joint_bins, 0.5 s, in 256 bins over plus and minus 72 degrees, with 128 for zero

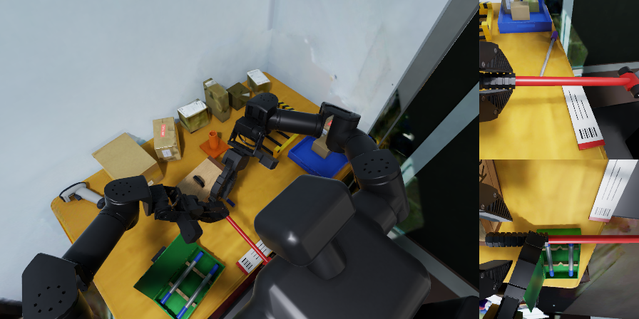R joints -55 -47 57 -93 11 -62 63, 361 -32 193, -13 68 -72, -12 71 69, 53. L joints -99 40 -112 -96 -9 -49 -28, 319 -11 167, -25 -66 -71, 11 71 -70, 22. Camera 21 188 1002, 41 -38 -83, -68 -73 0

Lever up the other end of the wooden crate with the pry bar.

127 109 128 118 118 135 133 126 124 142 127 116 129 136 124 0
